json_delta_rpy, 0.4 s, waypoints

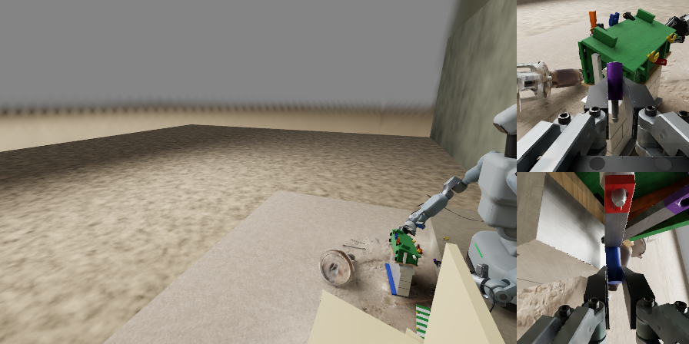R 483 -114 214, 53 77 -35, 47 7 88, 13. L 288 286 342, 69 -71 -16, -72 -69 -6, 12. Camera 602 1836 1219, 44 -86 -28, -89 -45 0

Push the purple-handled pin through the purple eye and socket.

{"right": {"position": {"x": -0.5, "y": -2.1, "z": 0.8}, "rotation": {"roll": -0.9, "pitch": -0.5, "yaw": -1.5}, "grip": 0.00}, "left": {"position": {"x": 0.0, "y": 0.1, "z": -0.2}, "rotation": {"roll": 0.1, "pitch": 0.0, "yaw": 0.0}, "grip": 0.00}}
